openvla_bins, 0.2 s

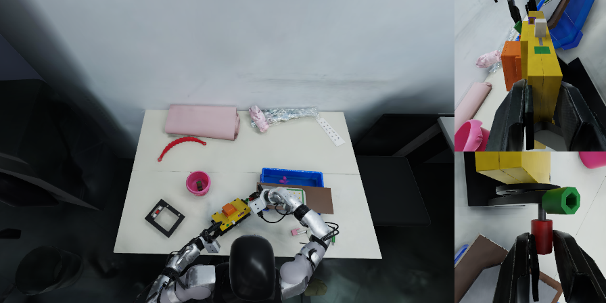R 113 210 1049, -55 23 80, -51 -85 -10, 17. L -26 315 989, 75 -53 41, 41 85 34, 21. Camera 1146, -1 -47 -88

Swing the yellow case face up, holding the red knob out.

128 128 128 128 128 128 0 126 125 127 104 143 120 31
